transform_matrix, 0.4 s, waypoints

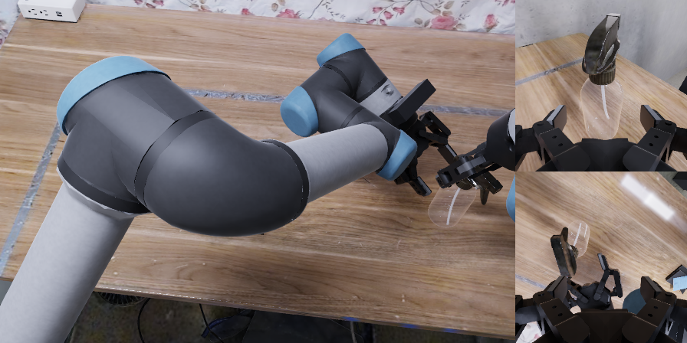R 455 -258 241, 26 18 -95, -54 84 1, 85. L 532 -265 103, -53 -70 -47, -80 60 1, 85. Camera 13 8 877, 54 5 -84, 10 -99 0
right matrix: -0.802 -0.540 0.256 0.455 -0.511 0.842 0.176 -0.258 -0.311 0.011 -0.951 0.241; gripper: 0.085
left matrix: -0.278 -0.802 -0.529 0.532 -0.385 0.597 -0.704 -0.265 0.880 0.008 -0.474 0.103; gripper: 0.085

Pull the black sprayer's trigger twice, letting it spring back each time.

right matrix: -0.801 -0.540 0.257 0.455 -0.511 0.842 0.176 -0.258 -0.311 0.010 -0.950 0.241
left matrix: -0.283 -0.802 -0.526 0.534 -0.381 0.597 -0.706 -0.264 0.880 0.000 -0.475 0.114
